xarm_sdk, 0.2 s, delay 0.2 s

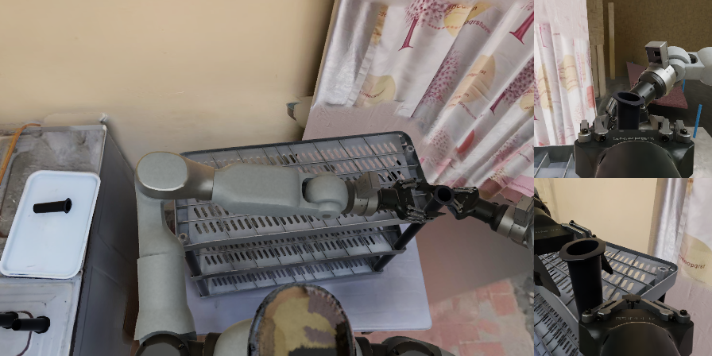R 437 -369 540, 58 74 -34, 79 -62 0, 0. L 370 -368 597, 10 -96 -24, -99 -11 0, 63. Camera -48 53 1510, 45 -1 -89, 2 -100 2
right.set_servo_cartesian([437.0, -368.8, 539.7, 179.3, -70.2, 52.6])
right.set_gripper_position(0)
left.set_servo_cartesian([370.1, -368.0, 596.6, 179.4, -75.9, -83.4])
left.set_gripper_position(528)

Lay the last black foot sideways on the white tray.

right.set_servo_cartesian([437.3, -368.6, 533.6, 180.3, -70.0, 51.7])
left.set_servo_cartesian([372.3, -373.2, 596.4, 178.2, -76.0, -82.2])
left.set_gripper_position(83)
